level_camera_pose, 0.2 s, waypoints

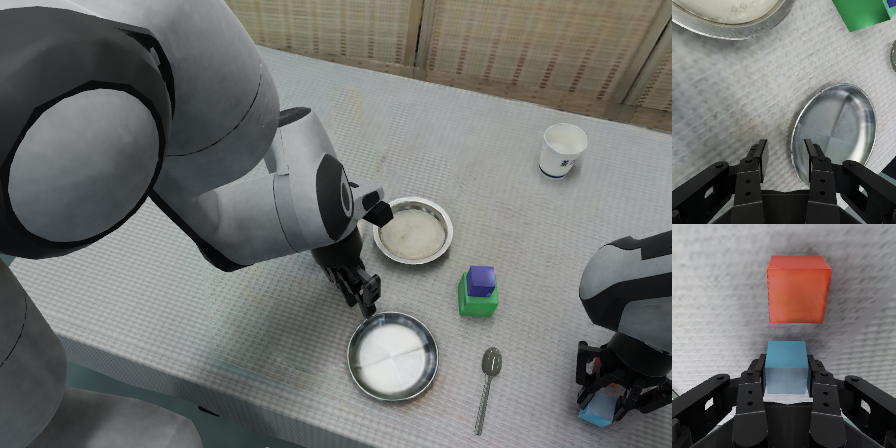R 382 779 206, -17 93 -34, 89 0 -45, 32. L 41 766 358, 31 90 -31, 60 -43 -67, 33. Camera 812, 1 84 55, 100 -1 0
R596695302483593466589500455032 L510691340531590469560457433033

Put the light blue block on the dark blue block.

R591685307485592465591500460000 L504681348524595478569467435062
